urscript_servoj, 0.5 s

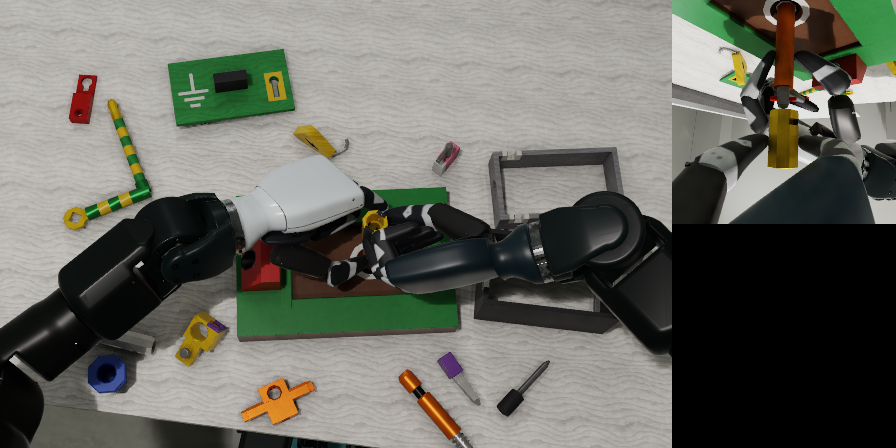R joints -80 -38 84 23 -110 3 -62, 490 -2 161, 45 74 -49, -87 50 -5, 23, tips -7 71 200, 0 112 197, -12 80 139, -35 88 135, -57 99 133. L joints -57 29 -48 17 9 -12 -24, 493 -1 84, -33 -62 -71, 85 -53 6, 17, tips -15 90 186, -7 160 172, 5 111 123, 28 117 119, 51 127 115. Camera 196 -3 1006, 33 5 -94, 14 -99 0
servoj([-1.3895, -0.6702, 1.4705, 0.3999, -1.9205, 0.0604, -1.0822]) # right
rq_move(194) # right
set_thumb([-0.007, 0.071, 0.200]) # right
set_index([0.000, 0.112, 0.197]) # right
set_middle([-0.012, 0.080, 0.139]) # right
set_ring([-0.035, 0.088, 0.135]) # right
set_little([-0.057, 0.099, 0.133]) # right
servoj([-0.9943, 0.5018, -0.8448, 0.2883, 0.1523, -0.2023, -0.4171]) # left
rq_move(211) # left
set_thumb([-0.015, 0.090, 0.186]) # left
set_index([-0.007, 0.160, 0.172]) # left
set_middle([0.005, 0.111, 0.123]) # left
set_ring([0.028, 0.117, 0.119]) # left
set_little([0.051, 0.127, 0.115]) # left

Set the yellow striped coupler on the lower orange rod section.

servoj([-1.3707, -0.6540, 1.4767, 0.4350, -1.9369, 0.0931, -1.0983]) # right
rq_move(255) # right
rq_move(255) # left
